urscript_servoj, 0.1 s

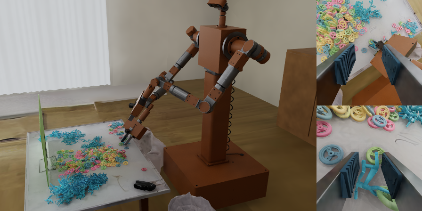R joints 136 -94 -142 -40 5 41 27, 628 -79 22, 68 11 -73, 33 -93 18, 29. L joints -122 -96 138 -83 -19 74 -25, 597 18 234, 37 -42 -83, -50 -84 21, 37. Camera 1023 1679 930, -32 -88 -34, -94 34 0
servoj([2.3723, -1.6381, -2.4757, -0.7050, 0.0935, 0.7095, 0.4645]) # right
rq_move(171) # right
servoj([-2.1354, -1.6834, 2.4129, -1.4463, -0.3261, 1.2979, -0.4302]) # left
rq_move(148) # left

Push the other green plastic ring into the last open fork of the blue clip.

servoj([2.3716, -1.6313, -2.4750, -0.7261, 0.0965, 0.7261, 0.4620]) # right
rq_move(172) # right
